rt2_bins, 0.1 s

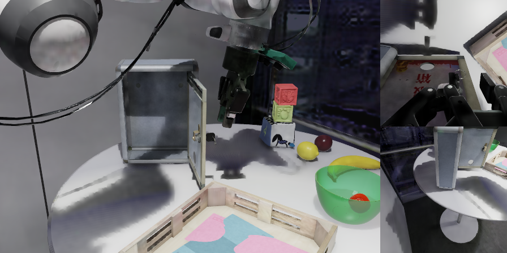R 709 91 186, -22 7 -97, -39 -92 2, 37. Camera 209 -503 473, 52 77 -37, 83 -56 0

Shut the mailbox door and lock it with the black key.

0 128 128 128 129 128 128 149
